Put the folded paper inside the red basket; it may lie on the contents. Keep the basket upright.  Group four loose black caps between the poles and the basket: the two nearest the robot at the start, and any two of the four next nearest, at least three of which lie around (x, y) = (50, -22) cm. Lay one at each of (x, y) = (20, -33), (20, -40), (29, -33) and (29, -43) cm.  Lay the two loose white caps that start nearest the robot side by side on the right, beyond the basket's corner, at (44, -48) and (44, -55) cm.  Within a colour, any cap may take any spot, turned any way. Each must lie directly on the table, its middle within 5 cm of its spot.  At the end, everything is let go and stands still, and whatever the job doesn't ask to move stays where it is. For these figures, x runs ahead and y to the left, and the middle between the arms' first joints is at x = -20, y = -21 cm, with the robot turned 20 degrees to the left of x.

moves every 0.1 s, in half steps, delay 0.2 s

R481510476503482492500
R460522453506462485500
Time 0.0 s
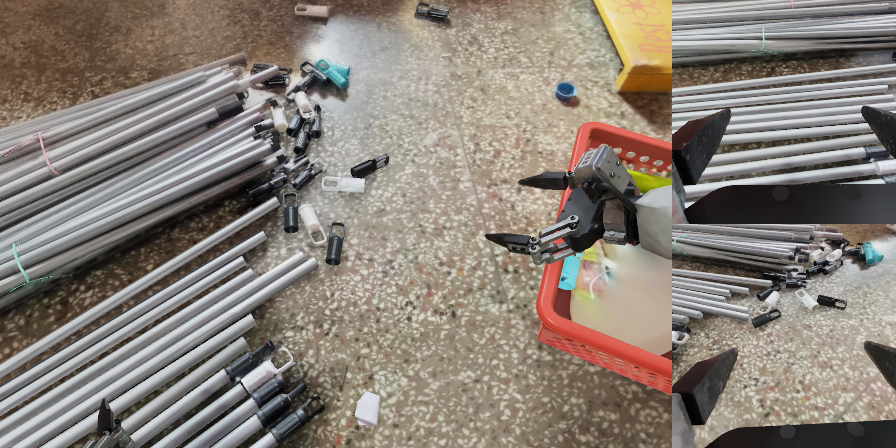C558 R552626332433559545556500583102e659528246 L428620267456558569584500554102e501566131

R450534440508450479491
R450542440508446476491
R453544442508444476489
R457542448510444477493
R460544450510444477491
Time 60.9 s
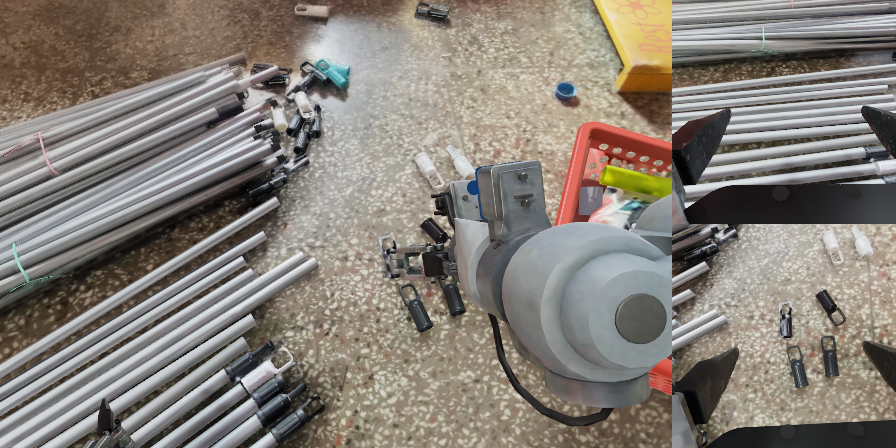C558 R533632319488583555598502519101e625549301 L428620267456558569584500554102e501566131

hold
hold
hold
hold
hold
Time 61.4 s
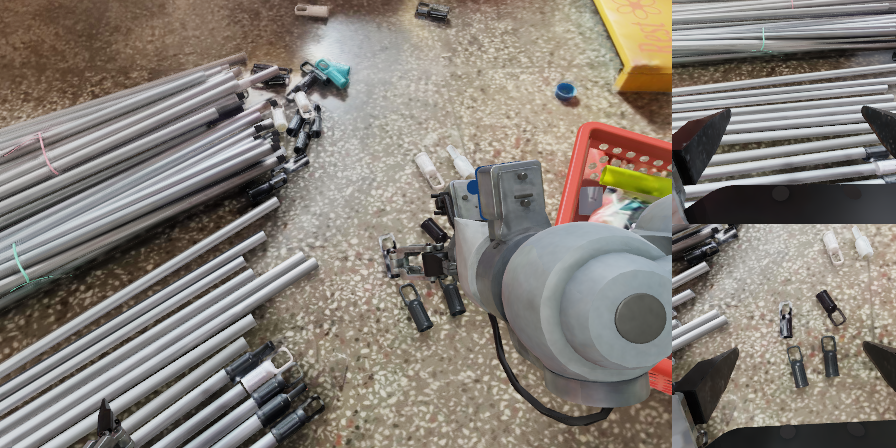C558 R533632319488583555598502519101e625549301 L428620267456558569584500554102e501566131

done
